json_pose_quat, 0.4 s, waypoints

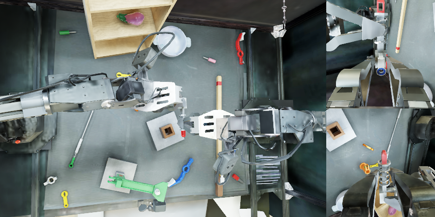R -4 1 310, -2 50 -87, -2 87 50, 17. L 46 13 310, 0 -86 -51, -4 50 -86, 18. Camera -4 200 850, 6 -26 -96, -1 -97 26
{"right": {"position": [-0.004, 0.001, 0.310], "rotation": [0.009, 0.012, -0.966, -0.258], "gripper": 0.017}, "left": {"position": [0.046, 0.013, 0.310], "rotation": [0.012, 0.018, -0.867, 0.497], "gripper": 0.018}}

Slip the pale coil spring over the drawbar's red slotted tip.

{"right": {"position": [0.003, 0.001, 0.309], "rotation": [0.004, 0.007, -0.966, -0.257], "gripper": 0.003}, "left": {"position": [0.045, 0.013, 0.310], "gripper": 0.005}}
